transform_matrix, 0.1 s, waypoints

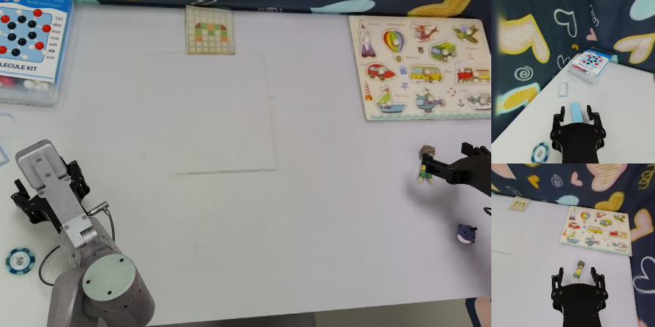R 385 -305 91, 65 16 -74, 24 -97 0, 70. L 362 328 55, 71 45 -54, 53 -85 0, 57. Camera 133 195 821, 30 -20 -93, -7 -98 19
right matrix: 0.718 0.243 0.652 0.385 0.183 -0.970 0.161 -0.305 0.672 0.004 -0.741 0.091; gripper: 0.070
left matrix: 0.457 0.530 0.714 0.362 0.286 -0.848 0.447 0.328 0.842 0.000 -0.539 0.055; gripper: 0.057

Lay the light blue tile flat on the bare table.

right matrix: 0.723 0.250 0.644 0.384 0.187 -0.968 0.165 -0.304 0.665 0.001 -0.747 0.089
left matrix: 0.456 0.527 0.717 0.363 0.281 -0.850 0.446 0.327 0.844 -0.002 -0.536 0.057; gripper: 0.056
